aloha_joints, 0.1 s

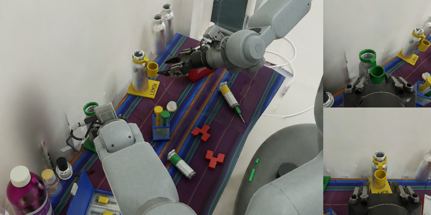R joints 1 45 -60 115 97 -2 71, 546 -125 141, 79 -1 -61, -1 -100 0, 48. L joints -28 -33 84 -95 -91 17 1, 589 134 144, 51 -51 -69, -63 -77 10, 34. Camera 141 676 1068, 29 -55 -78, -89 -46 0
[-0.486, -0.585, 1.472, -1.665, -1.585, 0.305, 0.023, 0.35, 0.013, 0.782, -1.049, 2.011, 1.701, -0.041, 1.236, 0.50]

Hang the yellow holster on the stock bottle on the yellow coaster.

[-0.450, -0.570, 1.484, -1.685, -1.531, 0.215, -0.007, 0.00, 0.013, 0.782, -1.049, 2.011, 1.701, -0.041, 1.236, 0.51]
